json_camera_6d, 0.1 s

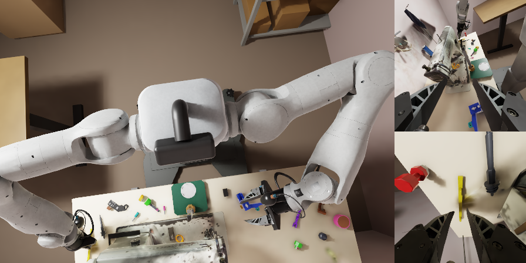R -467 481 952, 1 63 78, 100 3 -3, 32. L 158 269 755, -71 45 54, -12 -84 54, 59. Camera 1047, 0 -16 -99
{"right": {"position": [-0.467, 0.481, 0.952], "rotation": [0.038, -0.777, 0.628, 0.999, 0.026, -0.029], "gripper": 0.032}, "left": {"position": [0.158, 0.269, 0.755], "rotation": [-0.694, -0.318, -0.646, -0.115, -0.836, 0.536], "gripper": 0.059}}

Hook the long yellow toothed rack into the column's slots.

{"right": {"position": [-0.466, 0.490, 0.965], "rotation": [0.039, -0.777, 0.629, 0.999, 0.026, -0.029], "gripper": 0.032}, "left": {"position": [0.158, 0.269, 0.754], "rotation": [-0.694, -0.318, -0.646, -0.116, -0.836, 0.536], "gripper": 0.060}}
